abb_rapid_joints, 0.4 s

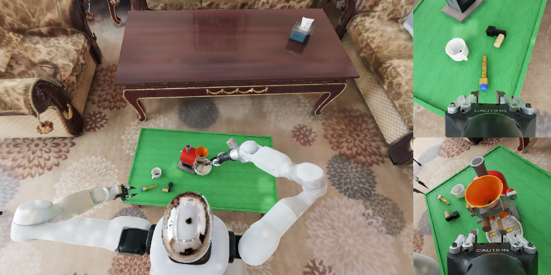R joints 40 46 -96 92 92 -23 -27, 485 -40 394, 5 67 -74, 84 -43 -33, 38. L joints 65 12 21 -106 -35 -11 13, 304 400 273, 37 -39 -85, -90 -38 -22, 33. Camera -85 -34 1651, 51 2 -86, 8 -100 2
T_ROB_R: MoveAbsJ [39.7,46.1,-96.2,92.1,92.5,-23.0,-27.0], vmax, fine, tool0;
T_ROB_R: g_MoveTo 38.5;
T_ROB_L: MoveAbsJ [64.5,12.1,21.0,-105.8,-35.0,-11.4,13.5], vmax, fine, tool0;
T_ROB_L: g_MoveTo 32.7;

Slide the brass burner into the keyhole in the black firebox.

T_ROB_R: g_MoveTo 39.7;
T_ROB_L: MoveAbsJ [64.8,12.8,21.4,-105.8,-32.9,-10.8,11.4], vmax, fine, tool0;
T_ROB_L: g_MoveTo 33.0;
